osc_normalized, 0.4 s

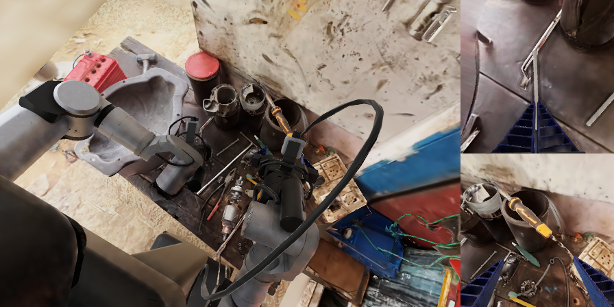R 440 -212 203, 80 13 -58, 17 -99 0, 103. L 405 79 12, 54 23 -81, 36 -93 -2, 5. Camera 187 -172 778, 30 16 -94, 44 -90 -1

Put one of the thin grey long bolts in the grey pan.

[0.000, 0.000, 0.000, 0.000, 0.000, 0.000, -1.00, -0.012, -0.009, 0.046, 0.025, -0.002, 0.016, 1.00]
